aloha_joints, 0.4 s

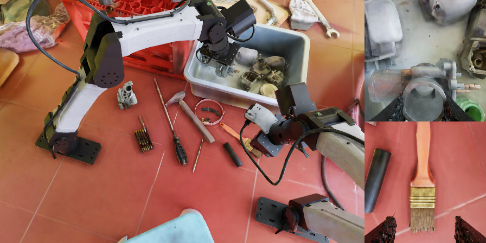R joints 31 69 40 -46 -10 -35, 183 -205 79, 14 27 -95, 92 -39 2, 53. L joints -47 135 127 -58 -11 -33, 401 -33 121, 40 -16 -90, -23 -97 7, 33. Camera -113 -59 728, 39 12 -91, 31 -95 1
[-0.828, 2.354, 2.209, -1.016, -0.193, -0.576, 0.35, 0.550, 1.203, 0.705, -0.806, -0.166, -0.612, 0.56]

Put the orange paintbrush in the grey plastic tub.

[-0.810, 2.394, 2.199, -1.048, -0.143, -0.544, 0.00, 0.551, 1.192, 0.702, -0.808, -0.204, -0.615, 0.58]
